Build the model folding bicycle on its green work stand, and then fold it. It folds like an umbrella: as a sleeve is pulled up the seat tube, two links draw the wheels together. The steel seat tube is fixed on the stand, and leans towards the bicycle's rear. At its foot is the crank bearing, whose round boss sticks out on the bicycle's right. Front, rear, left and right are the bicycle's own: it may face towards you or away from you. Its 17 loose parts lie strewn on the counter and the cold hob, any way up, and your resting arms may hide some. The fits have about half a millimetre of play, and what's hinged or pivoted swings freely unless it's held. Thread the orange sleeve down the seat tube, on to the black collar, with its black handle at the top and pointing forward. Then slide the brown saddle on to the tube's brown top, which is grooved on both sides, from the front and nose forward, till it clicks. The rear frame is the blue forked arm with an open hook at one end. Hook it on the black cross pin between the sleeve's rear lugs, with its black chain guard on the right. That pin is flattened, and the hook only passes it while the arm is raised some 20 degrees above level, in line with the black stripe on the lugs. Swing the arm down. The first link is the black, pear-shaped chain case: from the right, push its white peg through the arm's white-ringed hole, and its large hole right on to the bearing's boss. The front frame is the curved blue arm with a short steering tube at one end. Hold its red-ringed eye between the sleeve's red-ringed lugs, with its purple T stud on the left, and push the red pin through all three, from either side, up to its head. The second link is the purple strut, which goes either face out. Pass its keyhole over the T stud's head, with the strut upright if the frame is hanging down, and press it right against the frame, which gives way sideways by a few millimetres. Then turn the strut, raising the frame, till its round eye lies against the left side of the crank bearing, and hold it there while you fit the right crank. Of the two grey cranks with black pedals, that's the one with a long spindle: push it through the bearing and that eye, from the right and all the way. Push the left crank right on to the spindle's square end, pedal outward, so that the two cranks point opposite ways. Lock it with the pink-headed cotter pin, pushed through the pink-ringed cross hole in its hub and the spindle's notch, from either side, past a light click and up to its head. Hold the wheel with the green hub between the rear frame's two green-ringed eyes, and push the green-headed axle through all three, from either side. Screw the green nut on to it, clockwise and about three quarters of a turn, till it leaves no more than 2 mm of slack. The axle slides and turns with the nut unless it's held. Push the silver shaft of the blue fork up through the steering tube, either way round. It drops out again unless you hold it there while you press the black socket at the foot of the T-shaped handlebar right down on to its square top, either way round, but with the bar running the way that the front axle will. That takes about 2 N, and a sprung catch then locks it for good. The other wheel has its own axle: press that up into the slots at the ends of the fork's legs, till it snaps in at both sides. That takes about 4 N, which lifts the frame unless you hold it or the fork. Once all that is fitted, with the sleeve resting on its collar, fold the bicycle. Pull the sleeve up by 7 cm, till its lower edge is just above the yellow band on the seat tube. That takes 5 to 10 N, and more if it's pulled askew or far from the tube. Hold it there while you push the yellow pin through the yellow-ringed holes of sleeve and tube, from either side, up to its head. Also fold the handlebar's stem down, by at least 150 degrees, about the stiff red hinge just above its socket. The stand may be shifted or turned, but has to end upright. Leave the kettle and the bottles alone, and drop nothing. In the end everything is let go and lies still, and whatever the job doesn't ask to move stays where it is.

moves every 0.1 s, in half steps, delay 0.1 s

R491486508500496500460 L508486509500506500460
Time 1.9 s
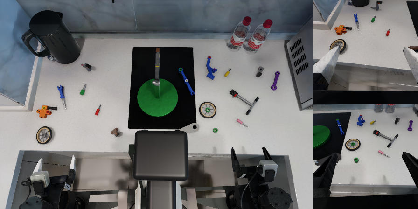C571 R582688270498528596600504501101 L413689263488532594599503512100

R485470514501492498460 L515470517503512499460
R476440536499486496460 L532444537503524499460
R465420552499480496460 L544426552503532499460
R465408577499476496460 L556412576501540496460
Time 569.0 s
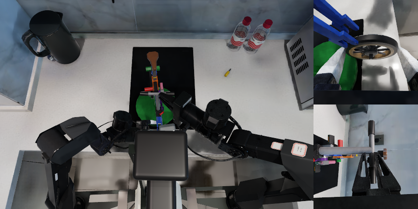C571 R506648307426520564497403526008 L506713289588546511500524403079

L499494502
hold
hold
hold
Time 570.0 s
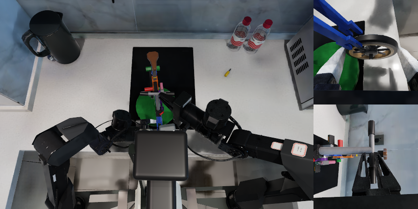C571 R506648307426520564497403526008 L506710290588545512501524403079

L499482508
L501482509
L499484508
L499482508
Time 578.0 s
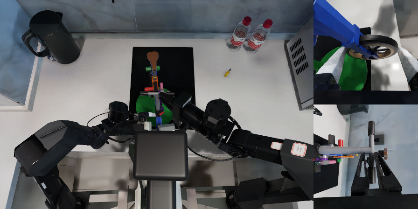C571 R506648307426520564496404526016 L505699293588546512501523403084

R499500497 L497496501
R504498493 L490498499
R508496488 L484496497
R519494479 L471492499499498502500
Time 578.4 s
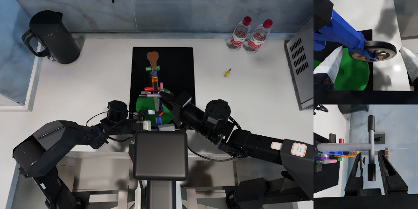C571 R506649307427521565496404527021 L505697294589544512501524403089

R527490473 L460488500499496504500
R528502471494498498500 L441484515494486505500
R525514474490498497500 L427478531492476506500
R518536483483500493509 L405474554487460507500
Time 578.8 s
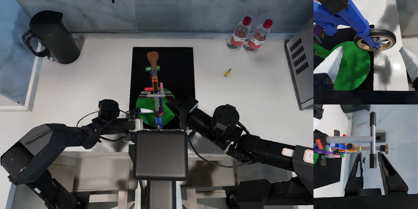C571 R511649303427523564495404528021 L496695296587546516506522403089

R514554490478502489509 L393468567485448508500
R513574492471504485505 L373464569483438507500
R517588493466506483500 L364458564484434505500
R524612489457510478500 L354454550486430504500
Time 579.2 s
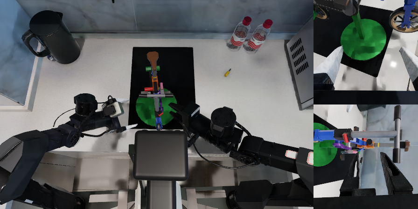C571 R514660300430539560488411544030 L475690308574554540541510409089

R535626484447514475500 L352452537489430503500
R551636470440518471500 L350450517489428501500
R563636461437524467500 L349448507492426499500
R572622458439532468500 L363448490494432498500
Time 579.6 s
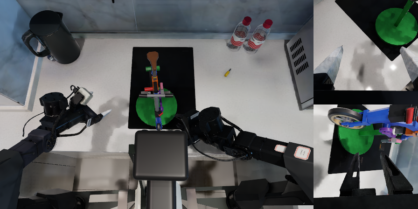C571 R522684295446570546482436575030 L446682315547560564579503439089

R575608461441536469500 L376450480499438497500
R567582494453550477500 L409462477499452497500
R555562524464564482500 L434472477500464500500
R537538575483580495500 L467486485500480500500
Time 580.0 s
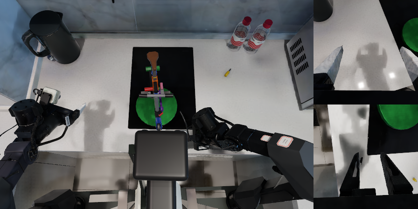C571 R536704290472592528501472596030 L425674312521561576596500474089

R529526606496588499500 L488496492500494500500
R530522629507594504500 L497504497
R533522634512594508500 L497506497
R546526632516594509500 L499504497
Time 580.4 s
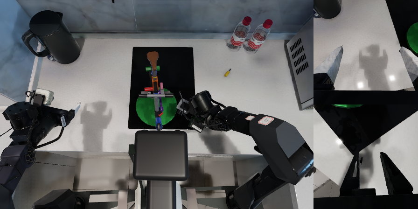C571 R543709310492593537559475577030 L422672311516560578598500479089

R555528631518592510500 L499504497
R568532622522592511500 L499504497
R576532618525592512500 L499506497
R589536610527590513500 L499506497
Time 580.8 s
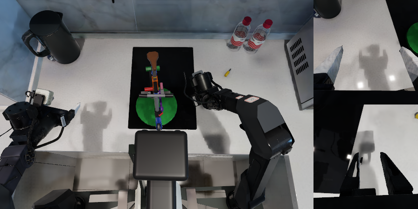C571 R555714335514587547595474519030 L422672311516560578598500479089

R596536606532590512500 L499504497
R596536587530578512500 L499504497
R588532572529566509500 L499506497
R567522548521546507500 L499506497
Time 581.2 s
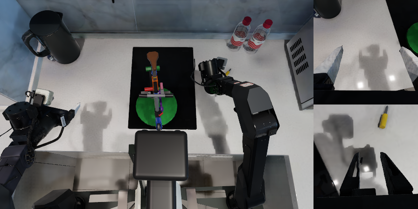C571 R572720353536579550589486458030 L422672311516560578598500479089

R544516533515530505500 L499506497
R520508517508516502500 L499504497
R508502509504506501500 L501504498
R501502504 L501504498
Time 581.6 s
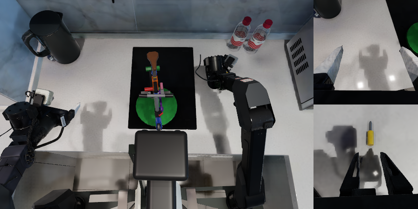C571 R580722358544575549580492441030 L422672311516560578598500479089

L501506498
L501506498
L499506497
L499506497
L501506498
L501506498
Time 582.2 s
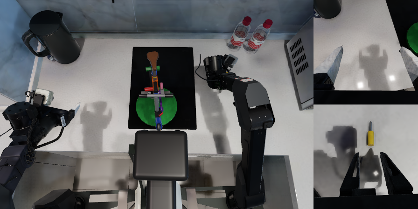C571 R580722359544575549580492440030 L422672311516560578598500479089

L501506498
L501506498
L501506498
L501504498
hold
R506510508
R510518516
R522536524
R527546527496502499500
R526544525
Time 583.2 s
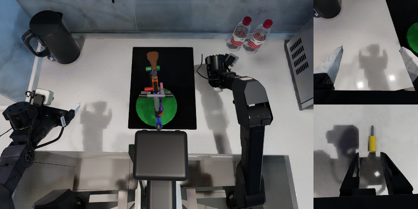C571 R582726363544575549579493440030 L422672311516561578598500479089

R521536519
R513520512
R508510507
R501504504
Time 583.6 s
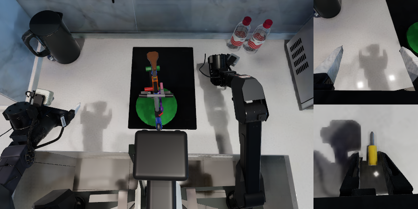C571 R586733366545576547579492439030 L422672311517561578598500479089

hold
R500500500500500500471
R501500498500498500471
R501500498500498500484
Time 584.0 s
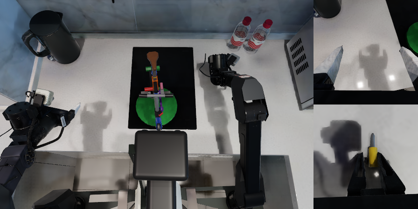C571 R586733367545576548579492439015 L422672311517561578598500479089

R501500498498500499489
R501502498498500499489
R501500498498500499489
hold
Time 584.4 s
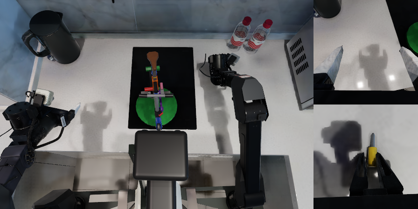C571 R586733367544576548579492439013 L422672311517561578598500479089

hold
hold
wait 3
R496492499 L514500509499498489460
R494484498 L528502517499498477460
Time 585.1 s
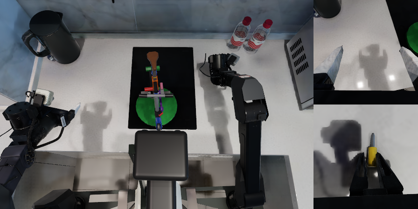C571 R586733367545576548579492439013 L422672311517561578598498480083

R485468500500494500490 L561498532499500456460
R479452502500488500490 L585494544498502439466
R456430505495468503490 L616490545491506422478
R433422506492450504490 L634490540484508411491
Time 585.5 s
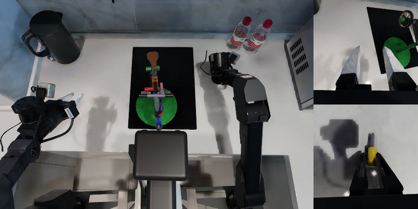C571 R585728366542577547582489444013 L435669317536551578591463482028

R410416507493430502490 L647488526475514412500
R394416504493416502490 L649488512468520414500
R387412498498408499490 L650488497461524418500
R389408492503406497490 L647490486458528422500
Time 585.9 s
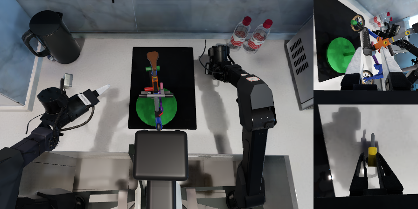C571 R568714366514582556599487495013 L463664321569530566548413489024

R392404483512408495490 L634504480456528434500
R392400476518408497490 L620518479457528444500
R398396465524408497490 L589534484467524464500
R404394457528410496490 L564540491478518478500
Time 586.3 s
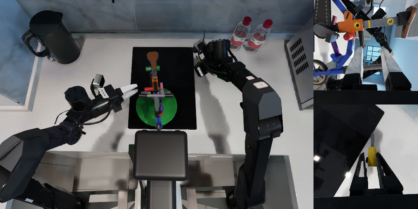C571 R549699364481579559584482551013 L485662318587510548506401510024

R409388448535412496490 L535528496487508489500
R413386443541414496490 L515518499495504496500
R421386433548418501490 L504508499
R427384426550420501490
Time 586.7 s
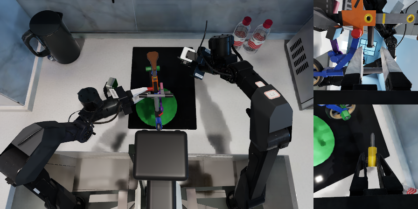C571 R529677353444565551530459586013 L494667317591506541497402520024

R443396427549430503490
R452404434547440504490
R470432450534460505490
R477452461522472505490
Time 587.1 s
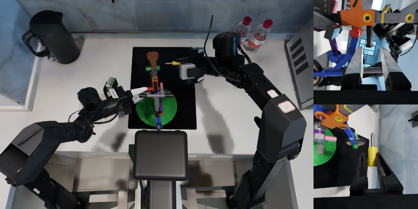C571 R519659340422550538492432573013 L494667317591505540497402520024

R488474479512486502490
R493488489504496501490
R497494495
R497494495
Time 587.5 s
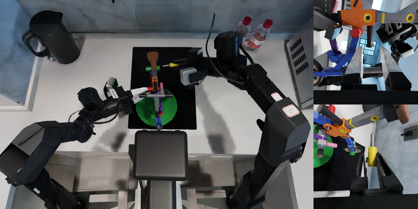C571 R517655337418547534486427567013 L494667317591505540497402520024

R497494497
R497496497
R497496497
R497496497
R497494497
R497496497
R497496497
R497496497
R497496497
R497496497
R497496497
R497496497
R497496497
R497496497
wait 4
L511500506
L522500509
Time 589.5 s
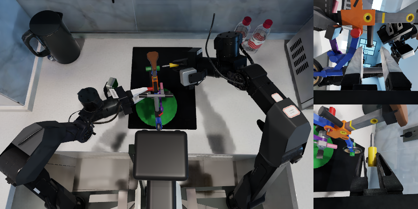C571 R517654336418546534486427567013 L494667317591505540497402520024

L536500513
L543500516497500501500
L538502514
L531500510
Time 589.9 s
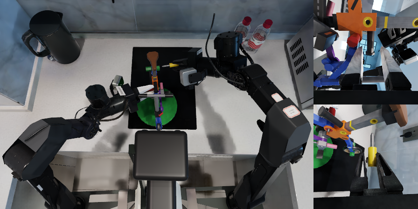C571 R516654336418546534486427567012 L500667320591506540497402521024

L517500505
L508500502
L504502501500500500477
L502502501500500500477
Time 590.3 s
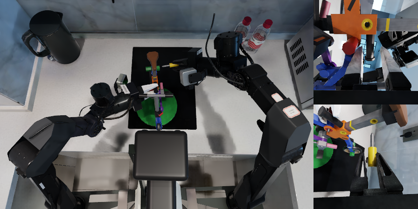C571 R516654336418546534486427567012 L503667321591506540497402521018

L502500501500500500490
L502500501500500500490
L502500501500500500490
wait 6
L499494502508500501490
L499488502516500501490
L497482501523498499490
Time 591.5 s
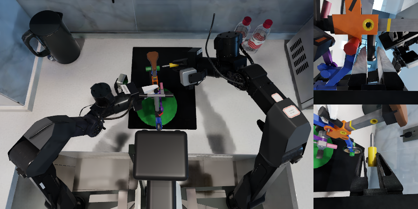C571 R516654336418546534486427567012 L503667321591506540498402520011

L497476503528498498490
L494468505521498498490
L494464505514498496490
L494458506512498495490
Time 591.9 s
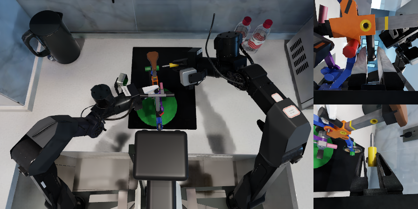C571 R516654336418546534486427567012 L503667321591504540499401511012

L494452506512498495490
L493446508513498493490
L493440510513498493490
L493434510513496493490
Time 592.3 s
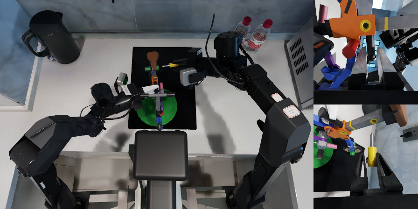C571 R516654336418546534486427567012 L503667321592506540500401513012

L493430510515496492490
L493424510518496491490
L490418512518496489490
L490412512521496488490
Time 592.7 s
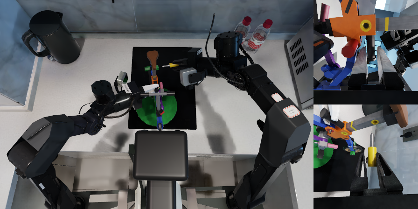C571 R516654336418546534486427567012 L503667322591509540503401516012

L491406510521498488490
L490400512521498486490
L490394512524496484490
L490390512526496485490
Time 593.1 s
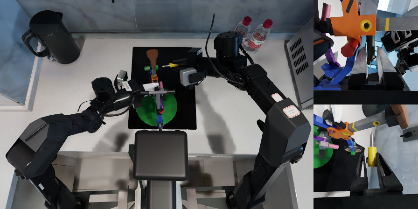C571 R516654336418546534486427567012 L503667323591513539505402520012

L491384510526496483490
L489378509529498482490
L489372507529498482490
L489368507529498480490
